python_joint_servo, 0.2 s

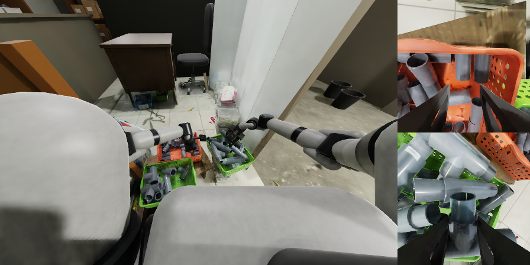R joints -37 37 -44 -72 -30 -36 -59, 527 -136 143, -1 40 -92, 67 68 30, 38. L joints -41 28 -64 -82 0 48 -46, 495 102 78, 1 -14 -99, -97 -23 2, 43. Torso joints 200. Base. Camera 64 60 700, 69 -1 -72, 0 -100 1
right.servo_j([-0.653, 0.644, -0.774, -1.252, -0.518, -0.626, -1.026])
right.gripper.move(0.038)
left.servo_j([-0.709, 0.484, -1.118, -1.426, 0.008, 0.839, -0.797])
left.gripper.move(0.043)
torso.move(0.200)
base.move(0.000, 0.000, 0.000)

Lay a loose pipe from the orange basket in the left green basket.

right.servo_j([-0.653, 0.644, -0.774, -1.254, -0.518, -0.622, -1.024])
right.gripper.move(0.053)
left.gripper.move(0.044)
base.move(0.000, 0.000, -0.001)
